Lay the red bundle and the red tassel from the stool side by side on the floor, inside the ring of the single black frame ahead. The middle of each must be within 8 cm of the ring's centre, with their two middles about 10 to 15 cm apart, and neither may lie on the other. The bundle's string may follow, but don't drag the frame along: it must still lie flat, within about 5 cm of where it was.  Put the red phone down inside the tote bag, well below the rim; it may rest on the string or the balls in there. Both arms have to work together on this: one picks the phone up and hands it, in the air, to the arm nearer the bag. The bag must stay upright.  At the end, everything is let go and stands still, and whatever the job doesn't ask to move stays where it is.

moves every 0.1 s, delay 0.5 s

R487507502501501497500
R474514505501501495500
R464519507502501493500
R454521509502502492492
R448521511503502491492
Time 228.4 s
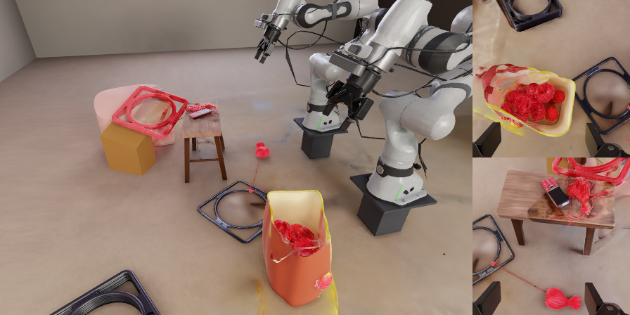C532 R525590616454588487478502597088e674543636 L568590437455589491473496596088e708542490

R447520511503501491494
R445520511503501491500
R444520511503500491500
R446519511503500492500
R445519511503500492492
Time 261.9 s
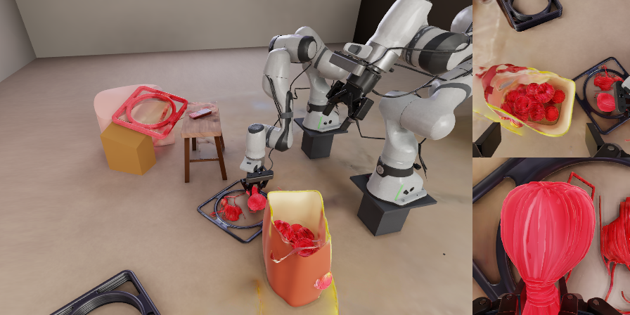C532 R520722513501600498403501477035e559564572 L568590437455589491473496596088e708542490

R499497503
R499497503
R499497503
R499497503
R499497503
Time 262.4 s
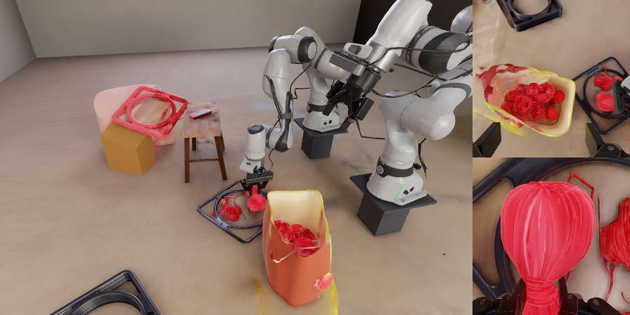C532 R520722513501600499402501479035e559564571 L568590437455589491473496596088e708542490

R500497502
R501498501
R502498501
R502499502
R503500502
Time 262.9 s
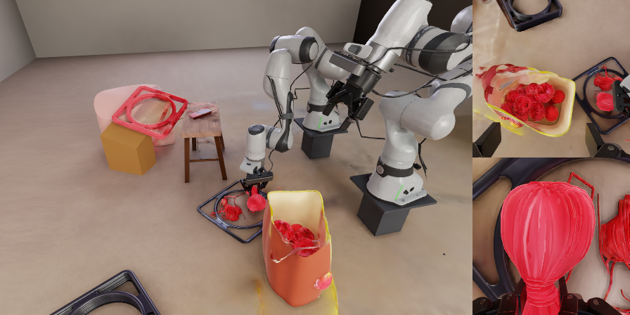C532 R520722513500600500402500479035e560564570 L568590437455589491473496596088e708542490

R503500502
R502500501
hold
hold
hold
hold
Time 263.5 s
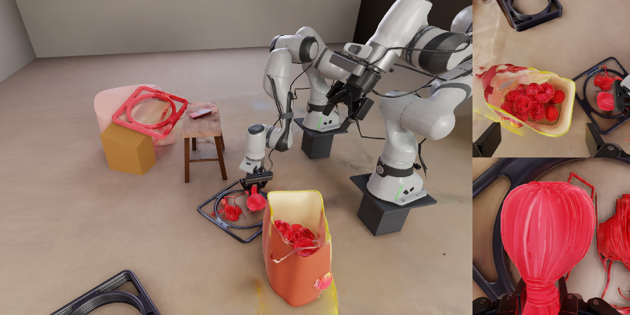C532 R520721514500600501402500479035e561564571 L568590437455589491473496596088e708542490

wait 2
R501512499
R502524499
R501528499
R500530497
R496525494
R493520492
R491515491498500502519
R491512491498500502519
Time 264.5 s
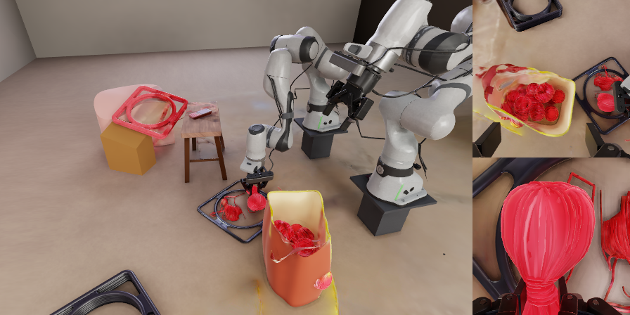C532 R521722515501600502402501479035e560564570 L568590437455589491473496596088e708542490

R491511492498500502519
R492510492498500502514
R492511493498500502505
R493510494
R495509497
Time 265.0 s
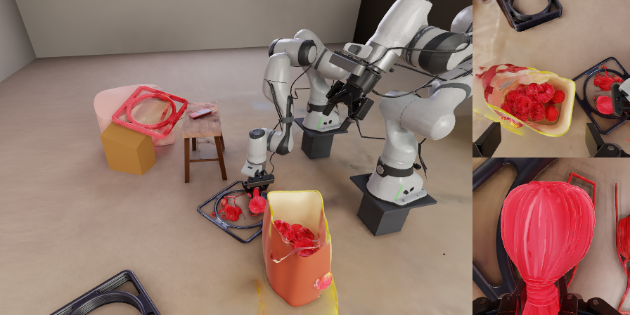C532 R523727516502600502402502479038e559568569 L568590437455589491473496596088e708542490

R497506498
R497502498
R498500499
R499498499
R501497500
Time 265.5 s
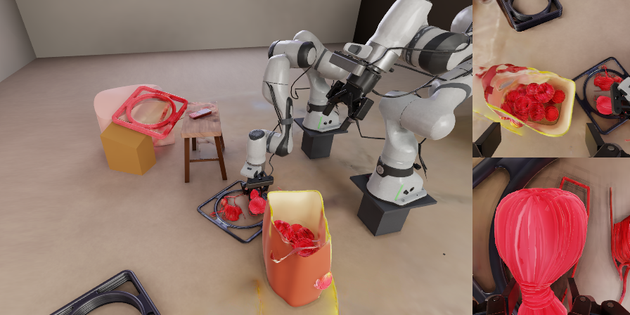C532 R521729514501600500402501479054e559569569 L568590437455589491473496596088e708542490

R502474502
R502451505
R500429514
R502415526501502499500
R508431530502502497500
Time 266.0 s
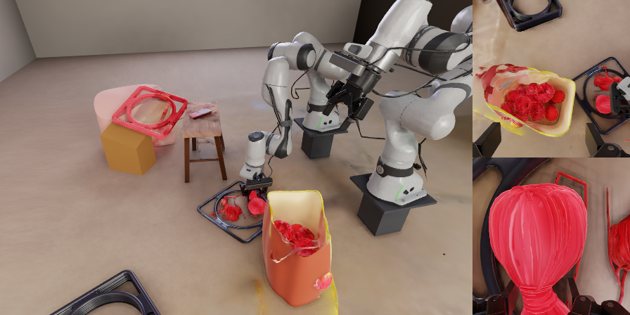C532 R520730514500600500402500479054e559570569 L568590437455589491473496596088e708542490

R511434543499507496500
R513437551496511496500
R512437562494514496506
R512450550495511497506
R511449553494510497505
